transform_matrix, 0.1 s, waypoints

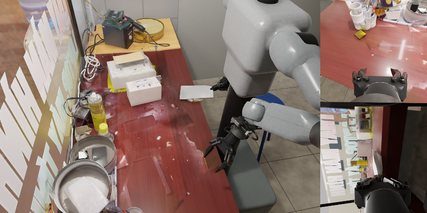R 41 -240 26, 97 18 -18, -18 -3 -98, 3. L 227 289 108, 55 15 -82, 26 -96 -1, 81. Camera 538 817 1006, -13 -70 -70, -98 19 0
right matrix: 0.179 -0.176 0.968 0.041 -0.984 -0.027 0.177 -0.240 -0.005 -0.984 -0.178 0.026; gripper: 0.003
left matrix: 0.792 0.262 0.551 0.227 0.212 -0.965 0.154 0.289 0.572 -0.005 -0.820 0.108; gripper: 0.081

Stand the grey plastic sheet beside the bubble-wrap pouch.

right matrix: 0.173 -0.174 0.970 0.042 -0.985 -0.029 0.170 -0.242 -0.002 -0.984 -0.176 0.051; gripper: 0.000
left matrix: 0.793 0.262 0.550 0.227 0.215 -0.965 0.151 0.289 0.570 -0.001 -0.821 0.108; gripper: 0.080
